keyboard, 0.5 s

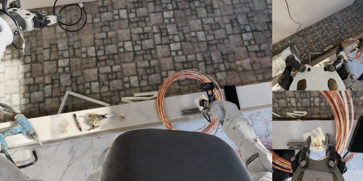R 401 1152 229, -7 91 42, 99 0 15, 47. L -297 544 398, 25 59 77, 95 1 -32, 120. Camera 1194, 0 97 24, 100 0 0

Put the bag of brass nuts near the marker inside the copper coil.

R> d5 f6 w2 x44
